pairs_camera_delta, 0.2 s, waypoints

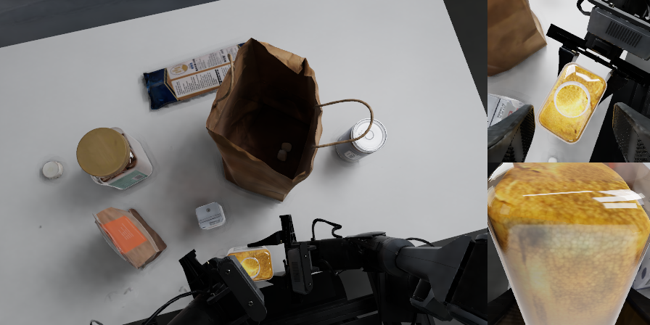R 26 194 683, -92 17 35, -12 -98 17, 53. L -5 185 542, 41 -15 90, 59 80 -13, 60. Camera 791, 2 -17 -99

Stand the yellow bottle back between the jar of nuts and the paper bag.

R: position x=-3 y=+0 z=-7 rotation rx=-0.4 ry=-1.9 rz=+0.2 grip=-13 | L: position x=+4 y=-1 z=+10 rotation rx=+0.6 ry=+0.0 rz=+0.3 grip=+1
